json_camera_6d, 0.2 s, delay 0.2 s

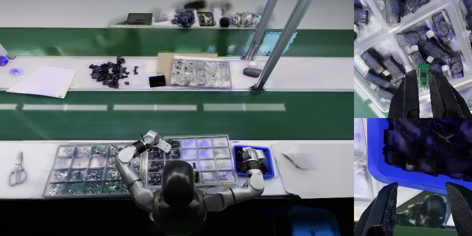R 381 279 1043, -2 56 83, 99 -9 8, 41. L -113 182 1091, 3 53 85, -44 77 -46, 9. Camera 1086, 1 -54 -84
{"right": {"position": [0.381, 0.279, 1.043], "rotation": [-0.118, -0.823, 0.555, 0.993, -0.088, 0.081], "gripper": 0.041}, "left": {"position": [-0.113, 0.182, 1.091], "rotation": [0.897, 0.362, -0.254, -0.442, 0.767, -0.465], "gripper": 0.009}}

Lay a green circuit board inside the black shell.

{"right": {"position": [0.381, 0.279, 1.043], "rotation": [-0.117, -0.823, 0.556, 0.993, -0.087, 0.080], "gripper": 0.040}, "left": {"position": [0.000, 0.182, 1.093], "rotation": [0.558, 0.691, -0.461, -0.829, 0.490, -0.269], "gripper": 0.000}}
